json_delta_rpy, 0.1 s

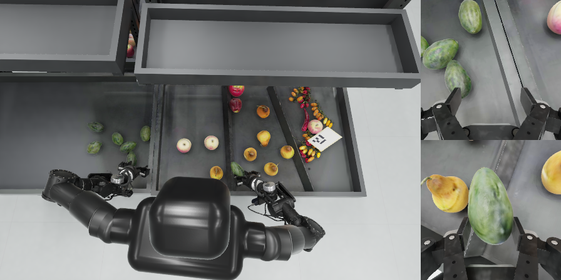R 290 -198 107, 38 41 -83, 47 -86 -21, 56. L 276 339 127, 51 -4 -86, -14 -99 -4, 84. Camera 44 -46 1406, 31 2 -95, 11 -99 2

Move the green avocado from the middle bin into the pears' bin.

{"right": {"position": {"x": 0.3, "y": -3.4, "z": -14.5}, "rotation": {"roll": 0.4, "pitch": 0.5, "yaw": -1.8}, "grip": 0.17}, "left": {"position": {"x": -1.8, "y": 19.9, "z": -8.6}, "rotation": {"roll": -1.0, "pitch": 0.8, "yaw": 5.1}, "grip": 0.95}}
